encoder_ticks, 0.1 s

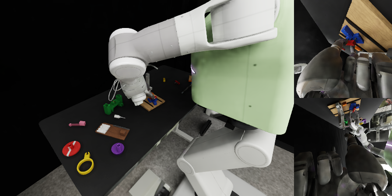R joints 92 -87 -22 105 -88 -35 24, 414 -261 284, 36 63 -69, -85 -8 -52, 58, tips -53 -63 200, -51 -133 201, -24 -79 96, -4 -83 91, 16 -88 80. L joints 84 -30 -38 75 -76 -23 14, 387 21 53, -23 -48 -85, 89 -45 1, 20, tips -42 79 195, -42 107 195, -25 76 99, -5 79 94, 14 82 85. Camera -67 610 564, 53 -62 -57, -76 -65 0
3097,1060,1797,3241,1047,1647,2321,58,-53,-63,200,-51,-133,201,-24,-79,96,-4,-83,91,16,-88,80,3001,1708,1616,2901,1187,1791,2212,20,-42,79,195,-42,107,195,-25,76,99,-5,79,94,14,82,85

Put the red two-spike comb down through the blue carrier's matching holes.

3097,1060,1797,3241,1047,1647,2321,61,-53,-64,200,-51,-133,201,-24,-79,96,-4,-83,91,16,-88,80,3026,1686,1614,2931,1186,1802,2209,23,-42,79,195,-42,107,195,-25,76,99,-5,79,94,14,82,85
